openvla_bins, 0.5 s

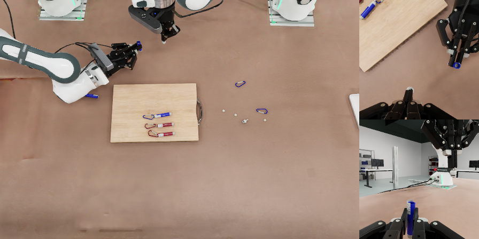R -164 -289 1089, 78 -59 20, 63 74 -24, 13. L -55 -299 1002, -2 39 92, -77 -59 24, 2. Camera 1030, 0 -32 -95

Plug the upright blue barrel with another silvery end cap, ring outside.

128 128 128 128 128 128 0 89 119 133 131 148 177 0
